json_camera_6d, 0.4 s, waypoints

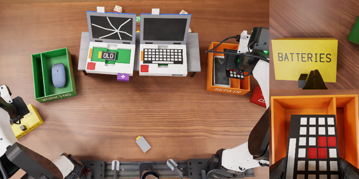R 380 -107 863, 8 -12 99, 99 15 -7, 64. L -422 87 817, -20 12 97, 83 -51 23, 0. Camera 902, -2 -31 -95
{"right": {"position": [0.380, -0.107, 0.863], "rotation": [0.140, -0.981, -0.135, 0.987, 0.150, -0.066], "gripper": 0.064}, "left": {"position": [-0.422, 0.087, 0.817], "rotation": [-0.523, -0.852, 0.000, 0.829, -0.509, 0.231], "gripper": 0.000}}

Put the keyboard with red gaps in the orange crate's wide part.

{"right": {"position": [0.369, -0.113, 0.867], "rotation": [0.140, -0.981, -0.136, 0.990, 0.143, -0.009], "gripper": 0.023}, "left": {"position": [-0.422, 0.087, 0.817], "rotation": [-0.524, -0.852, 0.001, 0.829, -0.510, 0.231], "gripper": 0.000}}
